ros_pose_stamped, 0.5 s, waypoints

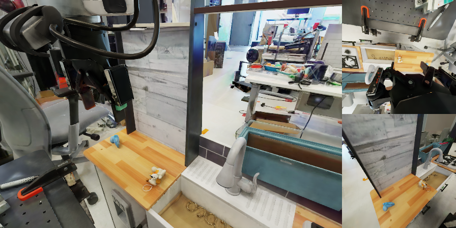R 431 79 307, 3 3 -100, -22 98 2, 89. Camera 320 -228 466, 61 63 -48, 71 -71 -2
pose: {position: {x: 0.4315, y: 0.0793, z: 0.3075}, orientation: {x: -0.110, y: 0.994, z: 0.012, w: 0.019}}
gripper: {position: 0.0886}

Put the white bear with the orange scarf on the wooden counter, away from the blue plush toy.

pose: {position: {x: 0.5406, y: 0.0871, z: 0.0976}, orientation: {x: -0.175, y: 0.983, z: 0.009, w: 0.050}}
